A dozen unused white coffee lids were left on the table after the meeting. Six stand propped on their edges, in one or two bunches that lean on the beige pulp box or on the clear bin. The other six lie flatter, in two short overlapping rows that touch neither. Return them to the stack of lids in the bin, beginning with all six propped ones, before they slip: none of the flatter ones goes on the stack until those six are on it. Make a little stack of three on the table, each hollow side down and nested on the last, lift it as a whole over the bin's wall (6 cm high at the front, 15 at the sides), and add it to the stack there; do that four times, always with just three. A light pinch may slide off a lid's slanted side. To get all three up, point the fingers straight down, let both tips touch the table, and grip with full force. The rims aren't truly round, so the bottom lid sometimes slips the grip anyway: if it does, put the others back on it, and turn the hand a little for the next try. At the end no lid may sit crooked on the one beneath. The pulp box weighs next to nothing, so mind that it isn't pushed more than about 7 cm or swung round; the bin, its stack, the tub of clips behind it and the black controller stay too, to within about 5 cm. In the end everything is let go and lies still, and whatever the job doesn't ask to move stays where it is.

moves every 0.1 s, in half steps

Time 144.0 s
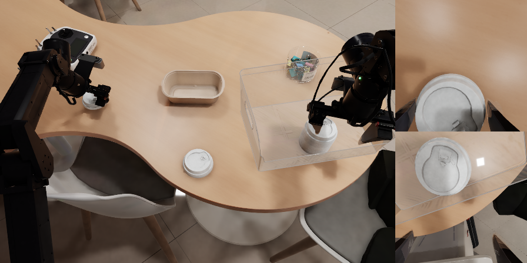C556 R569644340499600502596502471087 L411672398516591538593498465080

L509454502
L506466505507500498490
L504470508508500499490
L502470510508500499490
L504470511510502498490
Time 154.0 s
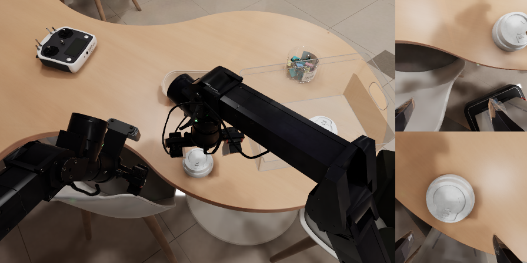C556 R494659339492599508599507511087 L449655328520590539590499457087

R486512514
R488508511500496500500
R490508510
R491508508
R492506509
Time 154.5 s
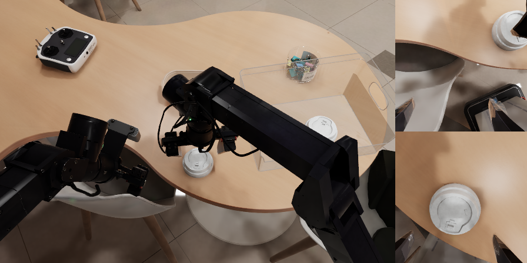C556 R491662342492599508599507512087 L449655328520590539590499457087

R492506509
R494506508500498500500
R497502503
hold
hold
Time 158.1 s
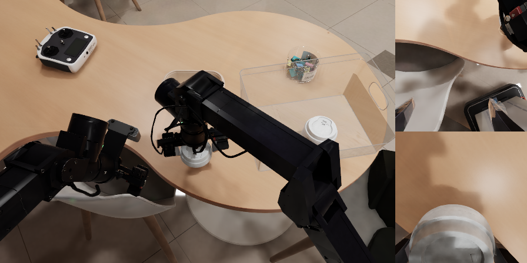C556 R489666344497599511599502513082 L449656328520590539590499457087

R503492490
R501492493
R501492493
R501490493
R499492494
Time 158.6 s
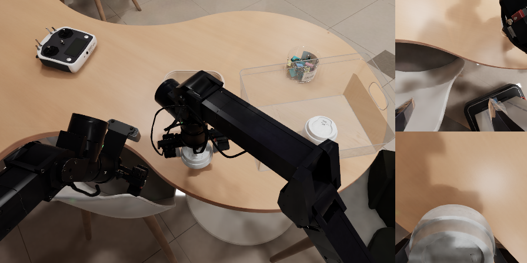C556 R489666344498599510599501514082 L449656328520590539590499457087

R500494497
R500494500
R500494500
R500494500
hold
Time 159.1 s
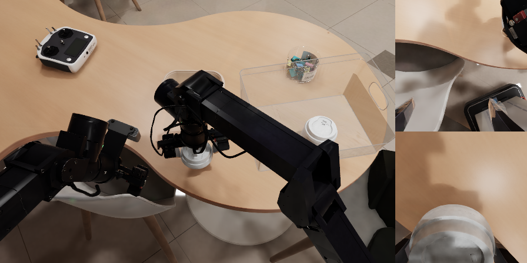C556 R489665343498599510599501514082 L449656328520590539590499457087

hold
R506480492503502503490
R514460486505502504490
R522436479506504508490
R529428477506506508490
R533434478506508505490
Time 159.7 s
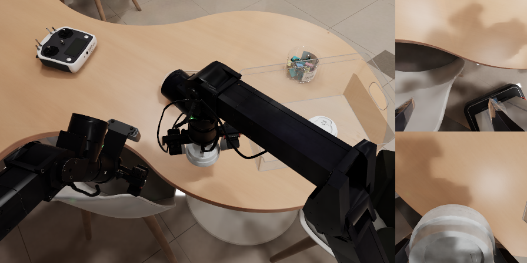C556 R494654339495599513599504512081 L449656328520590539590499457087

R536442481505508504490
R544452484502508501490
R550454489503508500490
R558460493503508500490
R561464495503508500490
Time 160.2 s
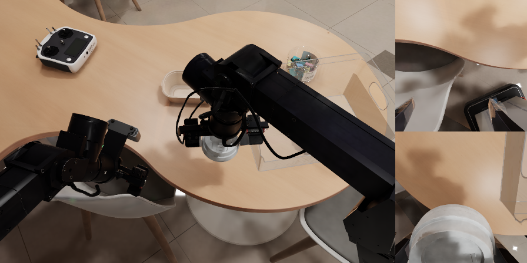C556 R505639335492598517600507506081 L449656328520590539590499457087

R566470502503506500490
R569476507501506498490
R569484510501506498490
R568490512501506498490
R567496516501506498490
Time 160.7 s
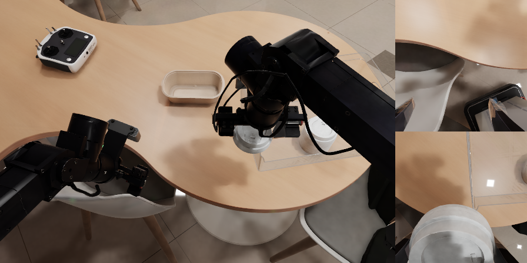C556 R522633336494598519600507499081 L449656328520590539590499457087

R567500519501506498490
R568504522500506497490
R568508524500504497490
R567512526498504499490
R565514528498504499490
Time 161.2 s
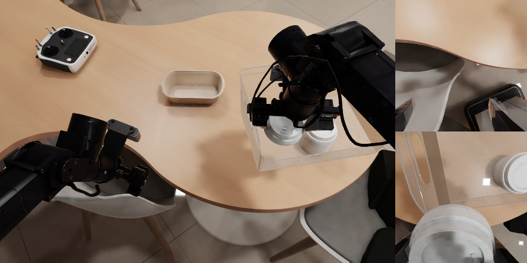C556 R539634341496598519600505493081 L449656328520590539590499457087

R562516528498506499490
R561520529497506497490
R561522529497504497490
R560528531497504497490
R559532533494504498490
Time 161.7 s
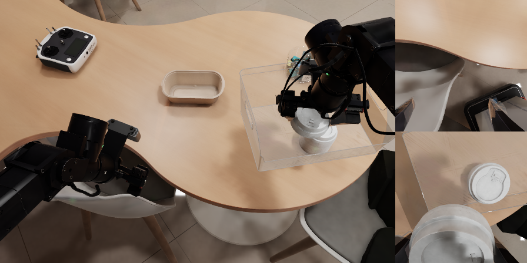C556 R554637347499598517599503486081 L449656328520590539590499457087

R556536533493504499490
R533526522
R526522522497502500490
R524522522497502500490
R526526522
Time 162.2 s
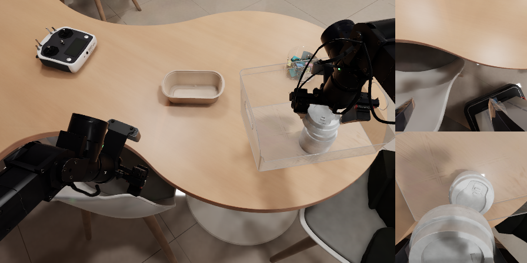C556 R562643352500599514599503483081 L449656328520590539590499457087

R524522517496502499490
R517518517
R513520513
R511518512497500500490
R511518512
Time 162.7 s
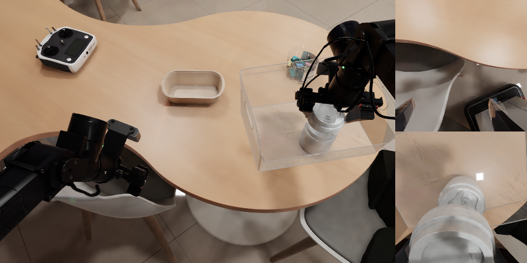C556 R566645354500599512598502482081 L449656328520590539590499457087

R510518510497500500490
R511518512
R508516509
R505510507
R501508506
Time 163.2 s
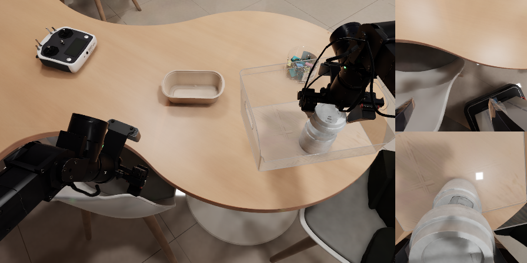C556 R568647355501599512598502482081 L449656328520590539590499457087

R501508506
R500508503
R500508503
R500506503
R502504501
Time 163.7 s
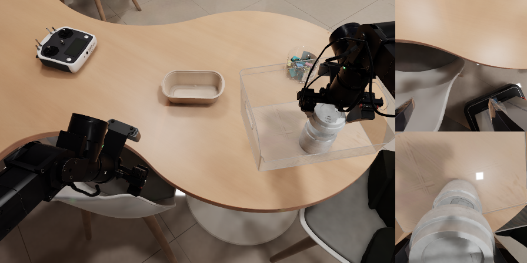C556 R568648356500599511598502482081 L449656328520590539590499457087

hold
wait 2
R500518503498502499490
R502534504
R503546505
R503544505
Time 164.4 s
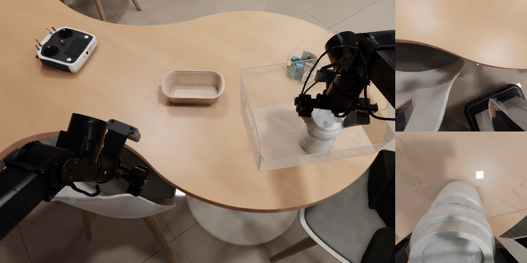C556 R568654356500599510598502482081 L449656328520590539590499457087

R503536505
R502530504
R503518503
R502508501
R503502500498500499514
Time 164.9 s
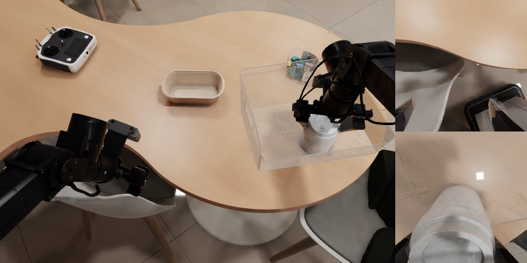C556 R568659357500599511598502482082 L449656328520590539590499457087

R503502500498500499508
R501502498498500499506
hold
R503482497
R503466497
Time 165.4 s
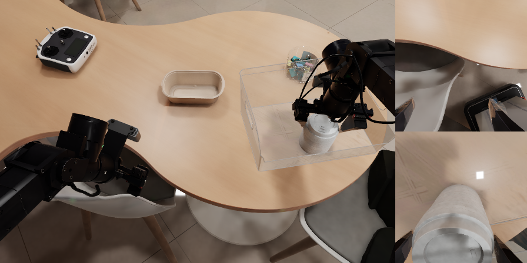C556 R568657357500599510598502482087 L449656328520590539590499457087

R501452486
R502448473497500500500
R503450458
R502454450
R503460446
